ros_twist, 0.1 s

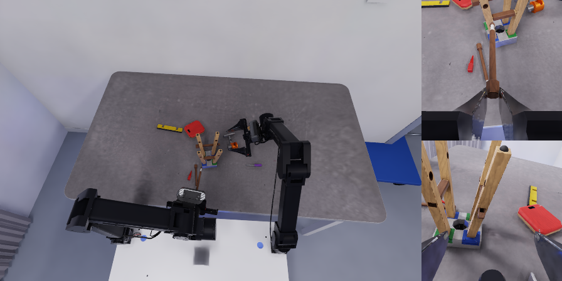R 406 -100 100, -8 95 -29, 98 13 17, 86. L 131 26 156, 75 -5 -66, -11 -99 -5, 12. Camera -108 -41 973, 50 3 -86, 5 -100 0

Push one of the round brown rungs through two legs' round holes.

right_twist: {linear: {x: -0.070, y: 0.036, z: -0.039}, angular: {x: -0.02, y: 0.23, z: 0.05}}
right_gripper: {position: 0.087}
left_twist: {linear: {x: 0.038, y: -0.052, z: -0.034}, angular: {x: -0.08, y: -0.26, z: 0.42}}
left_gripper: {position: 0.000}
